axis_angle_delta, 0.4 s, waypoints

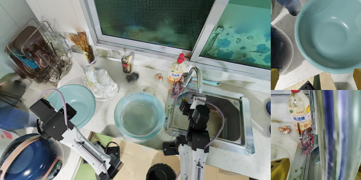R 201 -284 228, 88 -24 -41, -27 -96 -3, 61. L 132 374 295, 38 42 -83, 74 -67 1, 94. Camera -120 31 972, 49 -3 -87, -8 -100 -1

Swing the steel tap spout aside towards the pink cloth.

right position: -0.2 0.2 0.7; rotation: -0.76 -0.22 0.61 2.3; gripper: 6.2
left position: 0.1 0.0 0.0; rotation: -0.14 0.27 -0.95 0.3
